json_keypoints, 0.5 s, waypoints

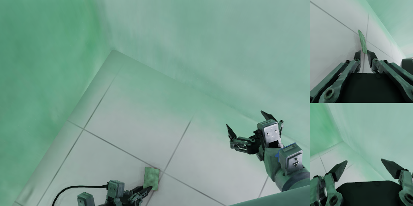R 302 -222 236, 81 11 -58, 14 -99 1, 101. L 198 71 21, 32 -76 -57, -41 -65 64, 18. Camera 116 67 1201, 28 -7 -96, -23 -97 0
{"right": {"points": [205.7, -234.7, 305.7, 294.0, -161.7, 235.1, 310.8, -282.0, 236.3]}, "left": {"points": [159.7, 162.3, 89.5, 190.0, 58.7, 33.5, 205.6, 83.7, 9.0]}}

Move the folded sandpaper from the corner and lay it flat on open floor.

{"left": {"points": [142.6, 204.1, 146.9, 172.9, 100.4, 91.1, 188.6, 125.6, 66.2]}}
